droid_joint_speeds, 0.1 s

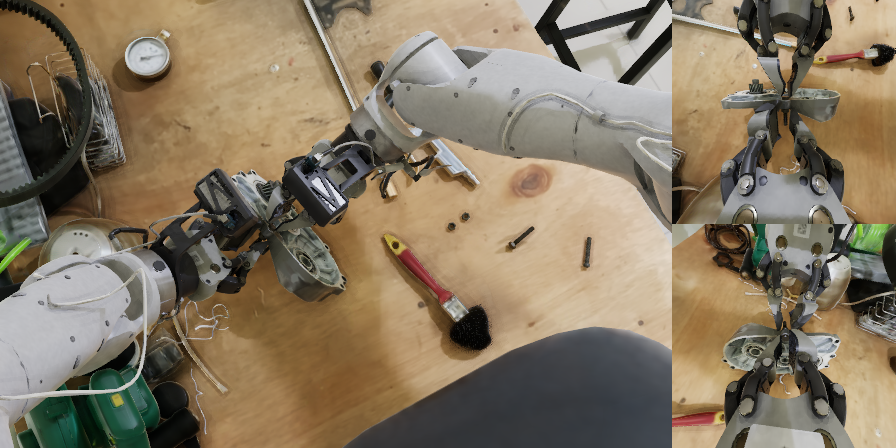R joints -11 -63 -19 -54 -65 -47 -42, 444 -17 110, -16 88 -44, 96 24 14, 9. L joints -19 -83 74 -81 -6 -17 34, 437 16 100, 14 -77 -63, -98 -19 1, 10. Camera 194 28 1017, 23 -11 -97, -44 -90 0

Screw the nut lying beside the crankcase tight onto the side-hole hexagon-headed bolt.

[-0.01, 0.00, 0.04, 0.00, 1.72, -0.56, 1.44, 1.00, 0.00, 0.00, 0.00, 0.00, 0.00, 0.00, 0.00, 1.00]
